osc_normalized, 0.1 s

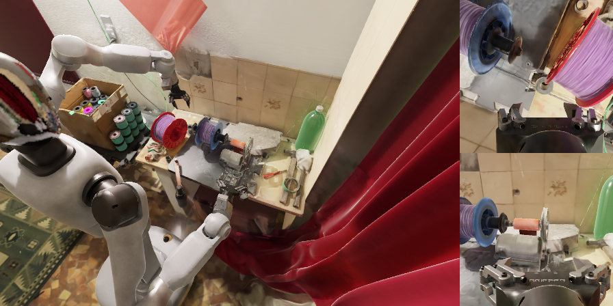R 429 -346 153, 94 24 -25, 25 -97 0, 102. L 632 110 219, 15 -7 -99, -47 87 -13, 69. Camera -81 -614 1062, 53 31 -79, 51 -86 0

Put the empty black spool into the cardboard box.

[0.000, 0.000, 0.000, 0.000, 0.000, 0.000, -1.00, 0.001, -0.025, -0.015, 0.000, 0.003, -0.017, -0.31]
